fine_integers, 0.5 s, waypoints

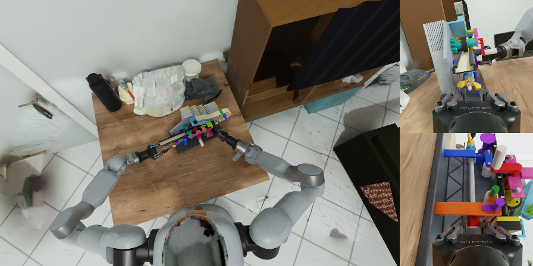R 561 -106 84, 65 76 3, -4 -1 100, 24. L 468 133 82, 36 -92 -18, -93 -33 -16, 29. Camera 78 -21 1264, 36 -2 -93, -8 -100 -1
56130,-10616,8444,6295,17782,18235,2378,46754,13310,8193,15735,-12723,14646,2890

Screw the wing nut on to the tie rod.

56135,-10623,8453,6291,17773,18246,0,47199,13708,8347,16947,-7000,9474,2880
